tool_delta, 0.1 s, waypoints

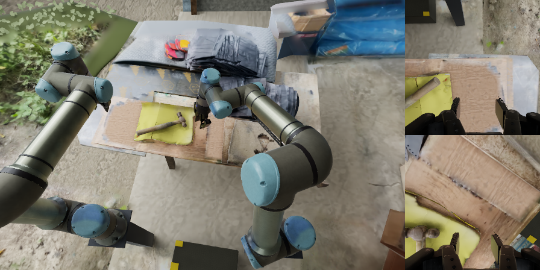R -13 943 597, -15 99 -8, 43 0 -90, 47. L -456 812 597, -1 100 0, -99 -1 17, 52. Camera 1087, 0 87 49, 100 0 0

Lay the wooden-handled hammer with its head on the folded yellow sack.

R537562483501500501499 L500500500501500500501
